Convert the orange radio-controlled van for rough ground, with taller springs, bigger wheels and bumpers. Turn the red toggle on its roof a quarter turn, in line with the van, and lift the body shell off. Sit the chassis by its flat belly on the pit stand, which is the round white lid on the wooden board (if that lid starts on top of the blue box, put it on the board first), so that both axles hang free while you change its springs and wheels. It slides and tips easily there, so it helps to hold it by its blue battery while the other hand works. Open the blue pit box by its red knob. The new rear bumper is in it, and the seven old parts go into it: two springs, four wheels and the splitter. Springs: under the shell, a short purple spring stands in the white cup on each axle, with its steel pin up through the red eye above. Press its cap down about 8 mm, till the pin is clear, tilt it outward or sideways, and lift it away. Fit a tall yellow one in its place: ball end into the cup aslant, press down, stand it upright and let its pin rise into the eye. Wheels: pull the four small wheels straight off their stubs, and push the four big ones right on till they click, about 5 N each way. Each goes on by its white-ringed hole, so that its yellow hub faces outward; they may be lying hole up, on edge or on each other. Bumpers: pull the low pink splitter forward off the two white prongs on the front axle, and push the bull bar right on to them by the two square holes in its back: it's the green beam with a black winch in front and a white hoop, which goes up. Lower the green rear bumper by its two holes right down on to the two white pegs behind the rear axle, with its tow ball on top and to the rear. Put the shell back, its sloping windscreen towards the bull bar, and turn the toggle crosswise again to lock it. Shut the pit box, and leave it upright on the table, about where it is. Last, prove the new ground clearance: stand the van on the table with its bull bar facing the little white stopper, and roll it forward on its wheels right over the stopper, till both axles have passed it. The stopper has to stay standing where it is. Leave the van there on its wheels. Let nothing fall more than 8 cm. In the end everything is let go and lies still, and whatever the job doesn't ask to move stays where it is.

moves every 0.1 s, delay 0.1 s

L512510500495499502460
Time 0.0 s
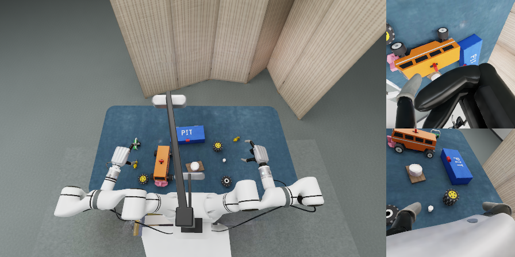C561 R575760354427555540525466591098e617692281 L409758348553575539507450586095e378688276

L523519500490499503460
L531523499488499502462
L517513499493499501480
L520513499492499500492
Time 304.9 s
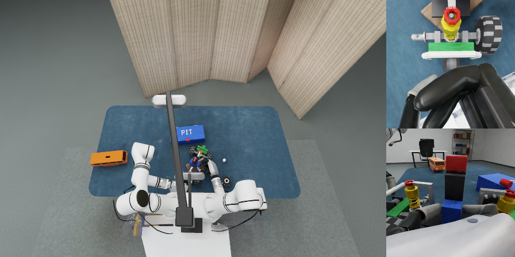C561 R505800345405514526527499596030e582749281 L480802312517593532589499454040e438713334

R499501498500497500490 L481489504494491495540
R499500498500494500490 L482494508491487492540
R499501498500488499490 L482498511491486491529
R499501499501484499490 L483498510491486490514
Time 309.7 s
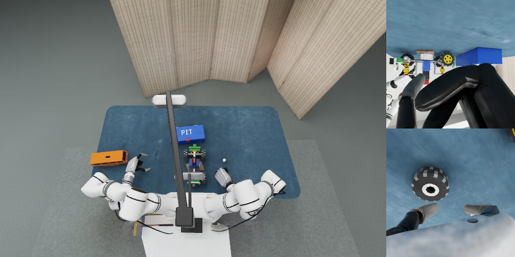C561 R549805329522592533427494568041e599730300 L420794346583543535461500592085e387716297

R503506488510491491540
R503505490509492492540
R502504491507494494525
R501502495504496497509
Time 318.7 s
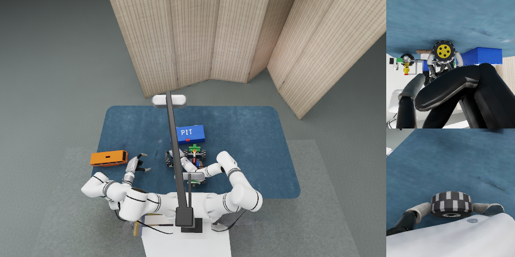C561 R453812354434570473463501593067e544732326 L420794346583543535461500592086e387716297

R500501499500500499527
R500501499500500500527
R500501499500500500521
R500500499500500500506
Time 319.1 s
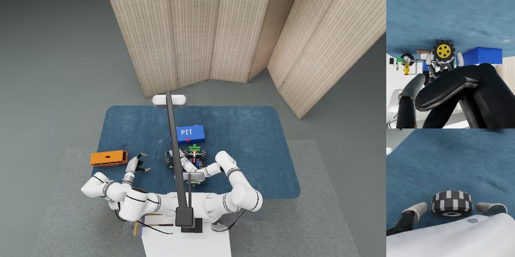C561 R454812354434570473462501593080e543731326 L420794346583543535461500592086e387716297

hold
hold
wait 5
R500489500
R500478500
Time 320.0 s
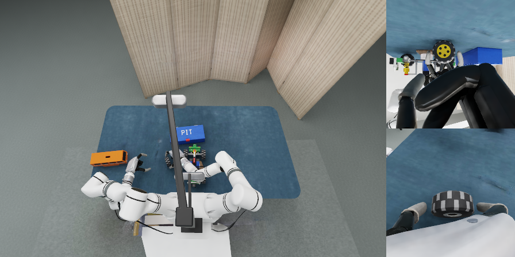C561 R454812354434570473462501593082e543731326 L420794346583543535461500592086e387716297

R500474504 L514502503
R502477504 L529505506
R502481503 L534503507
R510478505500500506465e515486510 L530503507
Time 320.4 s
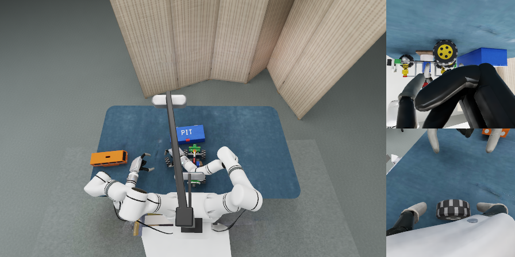C561 R454803353434570472462501592082e546725331 L427796347583543534462500592086e389719298

R519473507500499511465e530486510 L529503507
R526473511502499510487 L531503507
R517482507502499506500 L521502506
R516482505501499507500 L521502506
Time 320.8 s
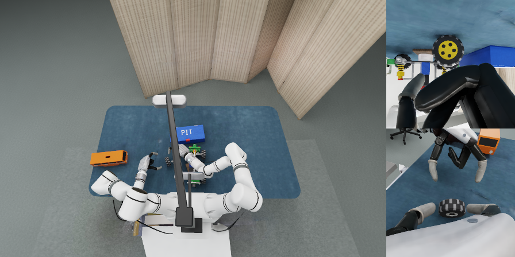C561 R460793356426561472462496592051e556721334 L439798350584543535462501592086e394724301

R520476504499498510500 L525504506
R526473509501498510500 L532503507500499500500
R518482507501499507500 L520502505
R518484504500500506500 L508499503
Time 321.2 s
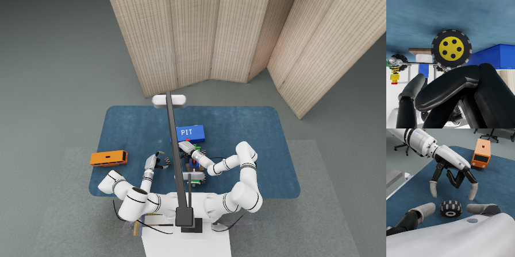C561 R468783358419550470461491592051e569718333 L449799352583544535461500592086e398729303

R522479502499500509500
R528476505500500509500
R519485503500500505500
R521487500498502504500
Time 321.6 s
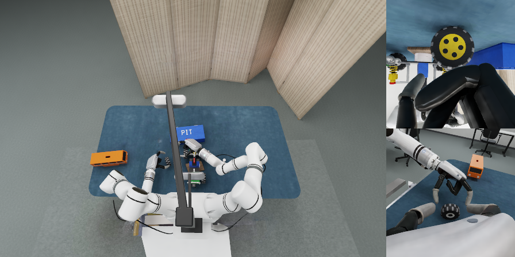C561 R475776359413540470462488592051e579715330 L450799352583543535461501592086e399730303

R526484496495504506500
R533482497496505506500
R522487498498503503500
R523494495496505501500
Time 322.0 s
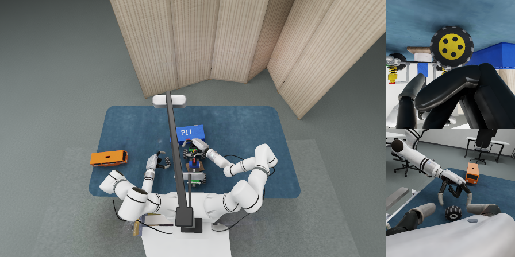C561 R486769358409531472468491594051e589711326 L450799353583543536460500592086e399730303

R529495490492508501500
R535497488491510500500
R531507489494510500500
R527520489496510499500
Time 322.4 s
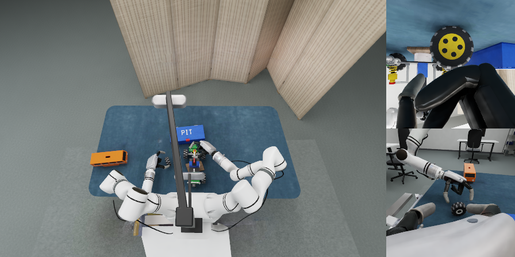C561 R497767354406528480479500598051e597709320 L450799353583543536460500592086e399730303

R524525487496509499500
R513515492498505500500
R509519495500504500500
R509527494501505499500
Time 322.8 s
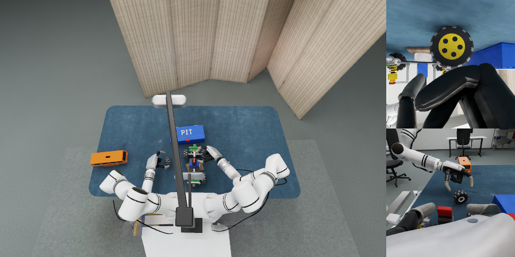C561 R506775350405528488489504599051e600715313 L450799353583543536460500592086e399730303

R511536491501506498500
R506523494501504499500
R504523495501504499500
R504526496502504499500
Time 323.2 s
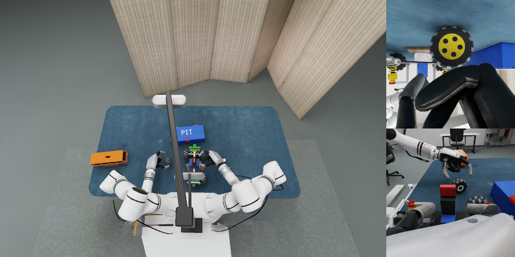C561 R509786348405530495496502600051e599724307 L450799353583543536460500592086e399730303

R504529493501504499500
R503523495501503499500
R501513497
R495509499
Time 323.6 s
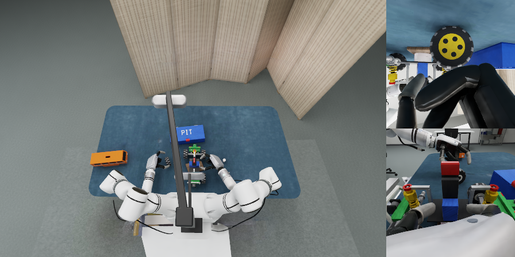C561 R511796346405532500501501600051e595732303 L450799353583543536460500592086e399730303

R491508500
R491507499500501500500
R495504500
R495503501
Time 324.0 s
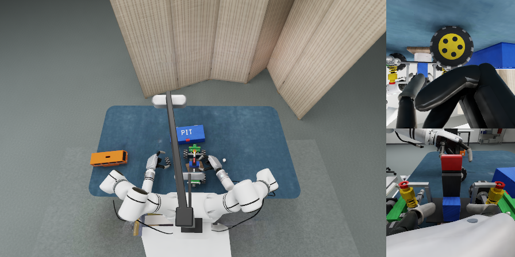C561 R508799346405532501501501600051e593735302 L450799353583543536460500592086e399730303

R495503502
R493503501
R493503501
R493504501
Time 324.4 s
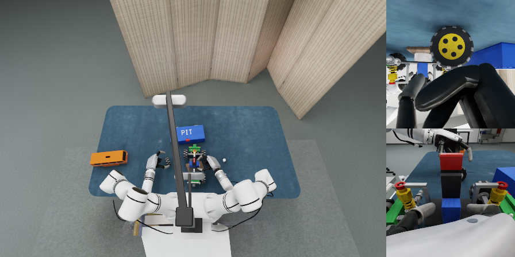C561 R506800346405532501502501600051e591737302 L450799353583543536460500592086e399730303

R495503500
R498501500
hold
R500501501500500500460
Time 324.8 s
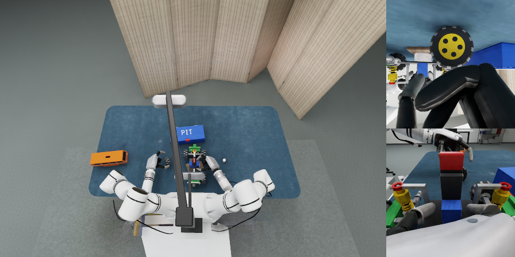C561 R504801346405532501502501600051e590738302 L450799353583543536460500592086e399730303

R500500501500500500460
R500500500500500500476
R500500500500500500476
R500500500500500500476
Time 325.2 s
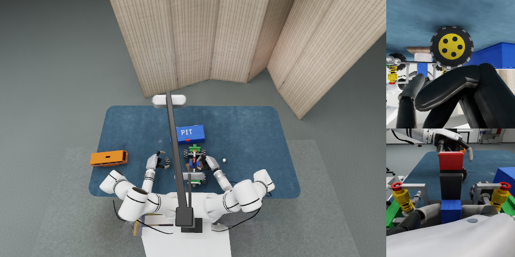C561 R504801346405532501502501600029e590738302 L450799353583543536460500592086e399730303

hold
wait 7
L500510500
L500519500
L501521498500501499500
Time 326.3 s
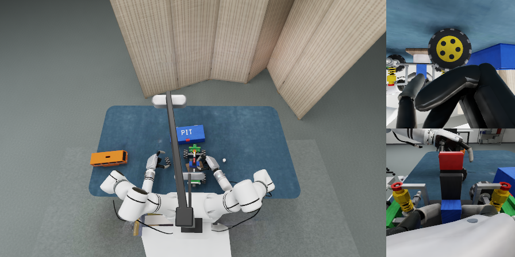C561 R504801346405532501502501600029e590738301 L450801353583543536460500592086e400731303

L501517497
L500514497
L501511498
L501510498
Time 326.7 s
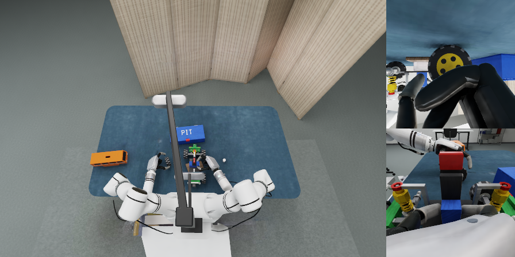C561 R504801346405532501502501600029e590738301 L450807353583543536461499592086e402735301

L501509498
L501509498
L501509498
L501508497
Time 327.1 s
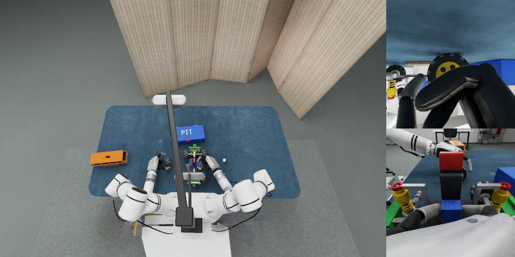C561 R504801346405532501502501600029e590738301 L450810353583543536461499592086e404736300

L501505497499501500460
L501502498499501500460
L501501499499500500460
L500500499500500500460
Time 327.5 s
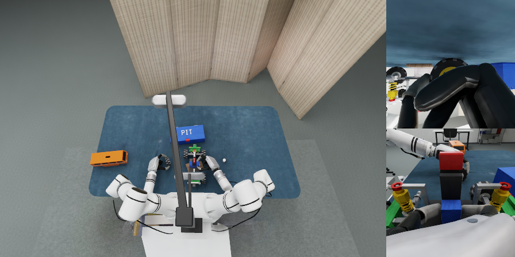C561 R504801346405532501502501600029e590738301 L450812353583543535461500592066e404737300

L500500499500500500460
L500500499500500500460
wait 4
L501491499
L502482497500501500490
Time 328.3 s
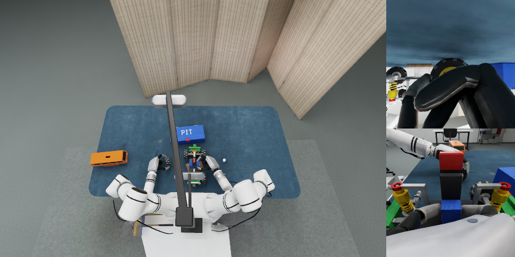C561 R504801346405532501502501600029e590738301 L450811352583543535461500592066e404737300

L509484488500506500490
L517492477500511500490
L521497471500512500490
L520498471500512500490
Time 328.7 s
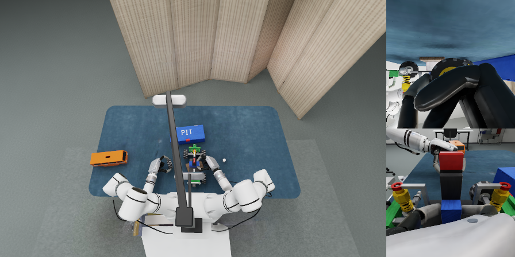C561 R504801346405532501502501600029e590738301 L455807346586543526471500596066e402734301

L520500471499512500490
L521500470500512500490
L520500473500511500490
L517501477500509500490
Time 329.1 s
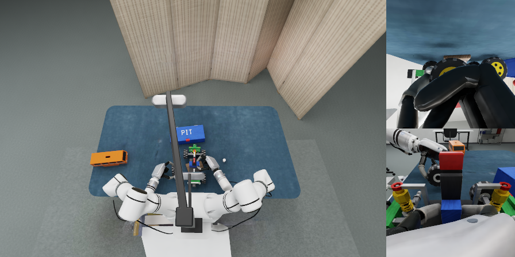C561 R504801346405532501502501600029e590738301 L462806335589543513485500599066e402735300

L513501483500507500490
L511501486500506500490
L509501489500504500490
L508501491500504500490
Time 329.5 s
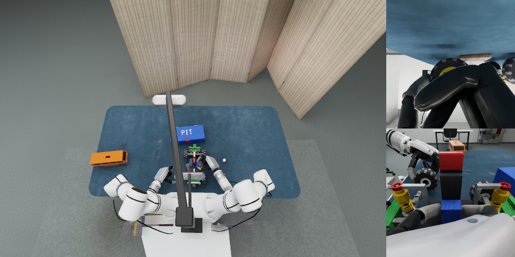C561 R504801346405532501502501600029e590738301 L469807327590543503497501600066e404736300

L505500495
L503503498e498501495
L505505498e499503494
L505506499
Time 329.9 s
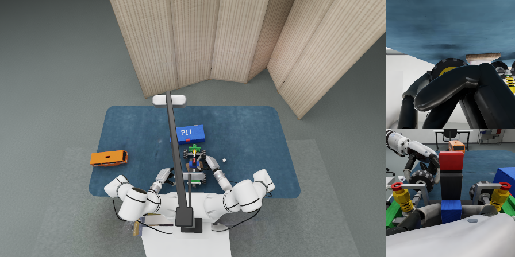C561 R504801346405532501502501600029e590738301 L471807325590543500500500600066e404737299

L506505499
L505506499
L503504499
L502502500
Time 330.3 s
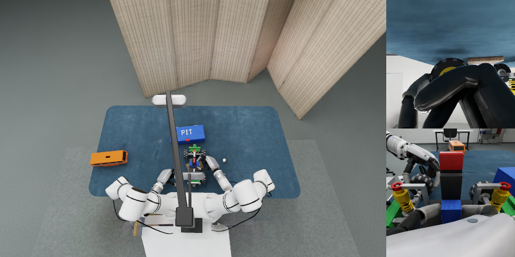C561 R504801346405532501502501600029e590738301 L472809324590543500500500600066e405739298

hold
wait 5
L503500500500501499490
L507500499500501498490
L510500499
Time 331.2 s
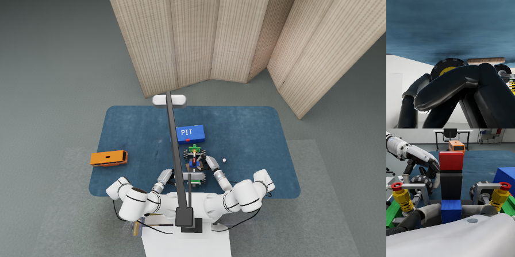C561 R504801346405532501502501600029e590738301 L473810324590543500500501600066e405739297

L511499500
L511500500
L510499500e500503495
L510499499e499502494
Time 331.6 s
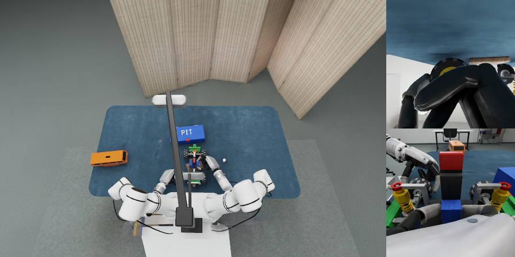C561 R504801346405532501502501600029e590738301 L477810324591542500500500600066e407741297

L508499499
L508499499
L509499499
L507499499
